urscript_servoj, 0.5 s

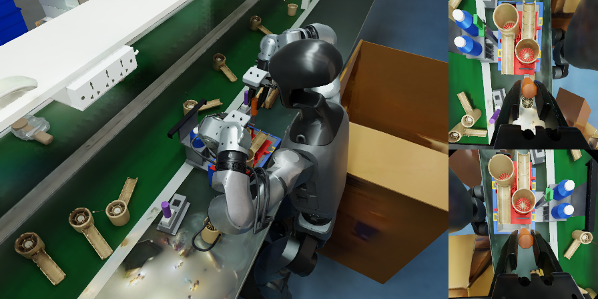R joints -108 -91 52 -37 68 66 65, 192 -99 215, 4 43 -90, 100 -7 1, 20. L joints -112 100 -53 -44 -65 65 -76, 154 115 212, -3 -44 -90, -100 6 0, 20. Camera -78 568 801, 33 -59 -74, -87 -48 0
servoj([-1.8848, -1.5896, 0.9103, -0.6490, 1.1784, 1.1444, 1.1261]) # right
rq_move(193) # right
servoj([-1.9567, 1.7400, -0.9236, -0.7682, -1.1333, 1.1312, -1.3207]) # left
rq_move(193) # left

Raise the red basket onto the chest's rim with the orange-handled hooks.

servoj([-1.6910, -1.6495, 1.0448, -0.3791, 0.8499, 0.7462, 1.3375]) # right
rq_move(255) # right
servoj([-1.7895, 1.8355, -1.0615, -0.6031, -0.8972, 0.8859, -1.3574]) # left
rq_move(255) # left
